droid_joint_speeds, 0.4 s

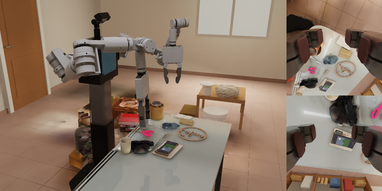R joints -144 -55 -27 92 -65 82 -138, 465 -327 213, 8 0 -100, -8 100 0, 101. L joints -156 -79 121 -90 127 -138 21, 455 331 258, 1 0 -100, 95 32 1, 69. Camera 939 -1681 895, -32 88 -34, 94 34 0

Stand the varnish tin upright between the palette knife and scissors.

[0.00, 0.00, 0.00, 0.00, 0.00, 0.00, 0.00, 0.00, 0.00, 0.00, 0.00, 0.00, 0.00, 0.00, 0.00, 0.37]
